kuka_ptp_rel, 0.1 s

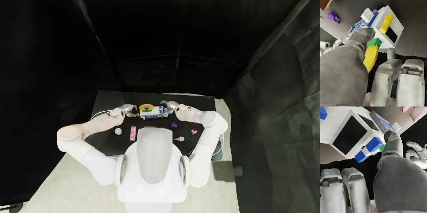R joints 107 -28 -60 85 -39 -28 12, 500 -67 108, -4 59 -81, -100 -9 -1, 92, tips -62 -45 199, -61 -157 198, -22 -78 98, -3 -80 91, 16 -86 80. L joints 101 -61 -35 105 -71 -11 -15, 457 171 132, 3 -42 -91, 100 9 -2, 41, tips -46 73 197, -45 123 198, -25 78 97, -3 80 93, 15 86 83. Camera -11 -22 1219, 44 -1 -90, 1 -100 2

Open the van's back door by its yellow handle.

R: PTP_REL {A1 -1.08, A2 1.16, A3 0.15, A4 -1.06, A5 -0.01, A6 -0.19, A7 -0.17}
R: GRIP(94.9)
L: PTP_REL {A1 -1.17, A2 1.37, A3 -0.26, A4 -0.72, A5 -0.62, A6 -1.59, A7 -0.63}
L: GRIP(40.1)
